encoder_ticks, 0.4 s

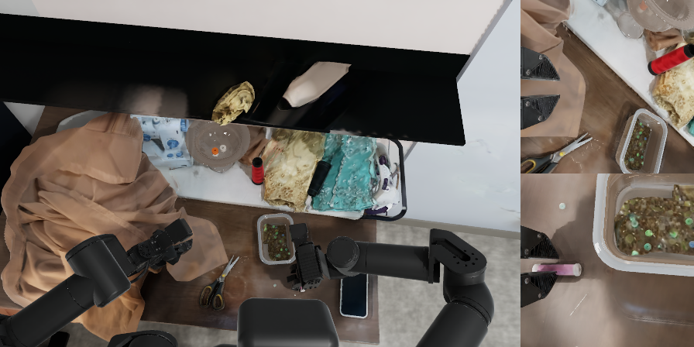R joints -81 -40 109 -116 -149 20 -68, 299 -84 19, 0 0 -100, 25 -97 0, 15. L joints 31 73 35 -152 64 68 -4, 351 255 177, 51 -30 -80, -73 -64 -23, 19. Camera -2 40 1281, 46 3 -89, 10 -99 2
1128,1592,3293,727,356,2276,1278,15,2402,2875,2443,318,2778,2821,2007,19

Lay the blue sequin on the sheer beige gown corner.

1127,1592,3293,723,355,2275,1277,25,2402,2875,2443,318,2778,2821,2007,18
